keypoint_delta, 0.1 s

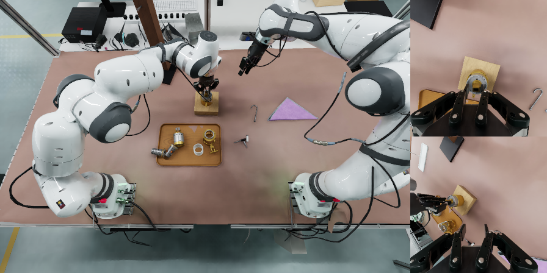R 204 713 639, -32 91 -25, 73 41 55, 50. L -4 790 568, -2 100 -1, 98 2 21, 33. Camera 935, -1 94 35, 100 1 0

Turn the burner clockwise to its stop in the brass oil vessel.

R500500500503502502497498498 L501505501507499504499500502
